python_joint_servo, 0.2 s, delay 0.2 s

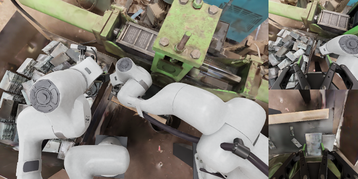R joints 55 34 -2 -101 -1 136 -102, 398 225 66, 2 -1 -100, 39 92 0, 57. L joints 4 -64 6 -161 0 126 11, 351 355 387, 49 -2 -87, -3 -100 0, 88. Camera 135 168 996, 25 2 -97, 8 -100 0
right.servo_j([0.959, 0.596, -0.031, -1.769, -0.014, 2.371, -1.784])
right.gripper.move(0.057)
left.servo_j([0.072, -1.109, 0.106, -2.808, 0.008, 2.203, 0.184])
left.gripper.move(0.088)

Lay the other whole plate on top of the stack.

right.servo_j([0.950, 0.757, -0.025, -1.483, -0.021, 2.249, -1.788])
right.gripper.move(0.047)
